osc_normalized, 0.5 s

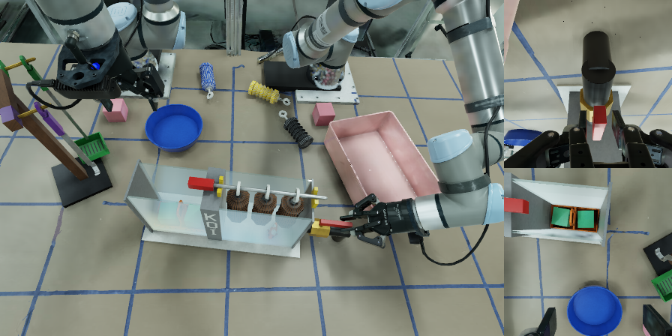R 485 -200 353, -5 5 -100, 1 -100 -5, 87. L 648 303 109, -9 -70 -71, 99 -12 0, 30. Camera 874 6 796, -50 7 -87, 2 100 7

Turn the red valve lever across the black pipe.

[0.000, 0.000, 0.000, 0.000, 0.000, 0.000, -0.99, -0.056, -0.001, 0.001, 0.000, 0.008, 0.262, 0.56]
